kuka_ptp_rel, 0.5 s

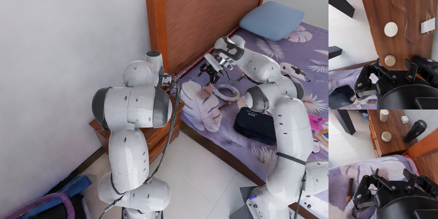R joints 10 51 -9 -64 42 104 48, 730 -108 141, -12 55 -83, 88 45 17, 89. L joints -13 11 3 -121 -1 133 49, 563 208 158, 1 -1 -100, 86 51 0, 89. Camera -208 215 1053, 62 -5 -79, -7 -100 0

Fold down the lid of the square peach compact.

R: PTP_REL {A1 -0.22, A2 2.94, A3 -2.67, A4 7.61, A5 -11.19, A6 -3.46, A7 4.55}
